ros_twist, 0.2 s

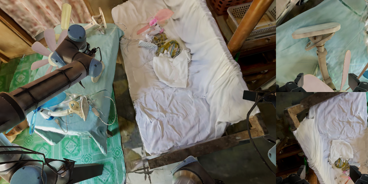R 376 -434 502, 46 2 -89, -1 100 2, 88. L 658 370 196, 16 36 -92, -90 43 1, 87. Camera 141 -98 1027, 37 10 -92, 12 -99 -6

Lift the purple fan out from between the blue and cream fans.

right_twist: {linear: {x: 0.000, y: 0.000, z: 0.000}, angular: {x: 0.00, y: 0.00, z: 0.00}}
right_gripper: {position: 0.088}
left_twist: {linear: {x: 0.024, y: 0.002, z: -0.134}, angular: {x: 0.07, y: -0.03, z: 0.26}}
left_gripper: {position: 0.087}
